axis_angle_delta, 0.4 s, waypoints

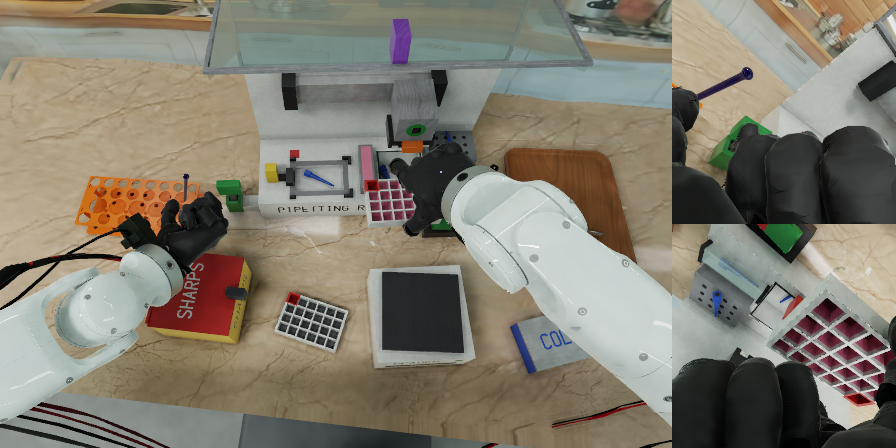R 486 -90 178, -1 12 -99, -98 -18 -1, 62, tips -46 -93 189, -28 -183 208, -24 -119 108, -11 -113 98, 0 -120 88. L 476 270 129, 85 49 -20, 44 -86 -26, 37, tips -48 129 201, -38 170 196, -32 128 106, -16 126 95, -5 130 83. Camera 164 13 777, 41 3 -91, 9 -100 1

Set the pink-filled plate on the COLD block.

right position: -2.0 -4.7 -2.3; rotation: -0.43 0.33 0.84 1.4; gripper: 2.0; ring: 0.0 0.0 0.0
left rotation: -0.65 -0.54 0.54 0.1; gripper: 3.6; thumb: 0.0 0.0 0.0; index: 0.0 0.0 0.0
